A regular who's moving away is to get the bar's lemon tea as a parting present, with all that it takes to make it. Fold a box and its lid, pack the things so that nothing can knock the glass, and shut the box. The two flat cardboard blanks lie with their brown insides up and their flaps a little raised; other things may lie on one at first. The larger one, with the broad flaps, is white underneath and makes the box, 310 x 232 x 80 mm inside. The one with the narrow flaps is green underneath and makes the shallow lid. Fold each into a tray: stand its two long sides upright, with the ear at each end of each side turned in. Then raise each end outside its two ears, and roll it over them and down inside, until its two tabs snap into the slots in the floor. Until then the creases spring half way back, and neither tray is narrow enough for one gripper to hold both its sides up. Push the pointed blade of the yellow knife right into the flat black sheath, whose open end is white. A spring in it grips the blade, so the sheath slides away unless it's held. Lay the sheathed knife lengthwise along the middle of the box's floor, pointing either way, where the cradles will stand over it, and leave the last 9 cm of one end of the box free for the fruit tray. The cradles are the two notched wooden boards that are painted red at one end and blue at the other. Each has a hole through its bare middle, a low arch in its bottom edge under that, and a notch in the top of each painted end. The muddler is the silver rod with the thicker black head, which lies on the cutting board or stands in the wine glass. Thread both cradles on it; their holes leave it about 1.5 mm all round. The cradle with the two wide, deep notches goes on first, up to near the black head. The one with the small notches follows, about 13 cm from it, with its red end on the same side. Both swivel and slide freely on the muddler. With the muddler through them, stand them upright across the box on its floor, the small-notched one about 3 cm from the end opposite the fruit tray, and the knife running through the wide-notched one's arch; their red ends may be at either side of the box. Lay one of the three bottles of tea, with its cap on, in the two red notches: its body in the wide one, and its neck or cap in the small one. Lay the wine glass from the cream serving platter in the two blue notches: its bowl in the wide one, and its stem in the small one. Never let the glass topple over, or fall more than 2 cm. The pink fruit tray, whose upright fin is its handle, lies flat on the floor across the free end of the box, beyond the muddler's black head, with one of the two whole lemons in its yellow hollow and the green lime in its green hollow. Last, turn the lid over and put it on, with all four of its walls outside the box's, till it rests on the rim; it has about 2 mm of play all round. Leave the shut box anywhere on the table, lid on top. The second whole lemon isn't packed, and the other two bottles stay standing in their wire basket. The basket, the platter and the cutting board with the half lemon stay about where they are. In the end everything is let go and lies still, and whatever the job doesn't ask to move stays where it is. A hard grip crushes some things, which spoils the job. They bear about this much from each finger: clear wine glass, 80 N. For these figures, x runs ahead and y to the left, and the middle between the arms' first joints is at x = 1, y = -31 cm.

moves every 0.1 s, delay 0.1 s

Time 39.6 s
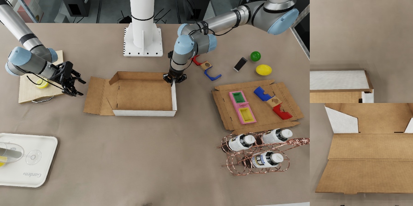C564 R406695363554584500500500400075 L532694374501600500600499501010

R525507501500500499500
R528493501500500494500
R529482501500500489500
R533471501500500482500
R536463502500500477500
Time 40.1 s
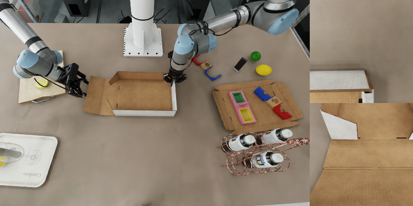C564 R413696363557582500500500400075 L532694374501600500600499501010

R535470501500500479500
R533479501500500483500
R533496501500500491500
R534510501500500498500
R537515501501500504500
